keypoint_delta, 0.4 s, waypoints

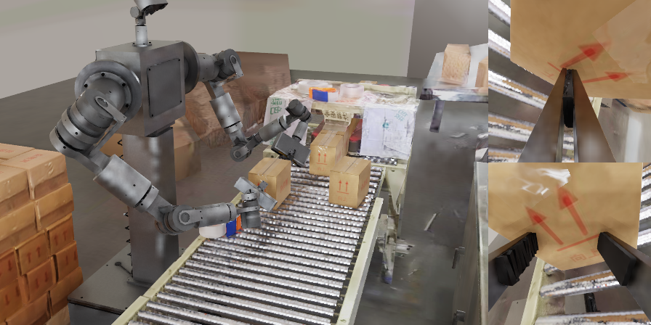R 65 844 1953, 16 36 92, 80 50 -33, 62. L 156 840 2160, -44 70 -57, -83 -56 -5, 0. Camera 925, 0 34 94, 100 0 0

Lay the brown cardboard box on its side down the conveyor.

R502476495495499501502504499 L499477494502500499502499498
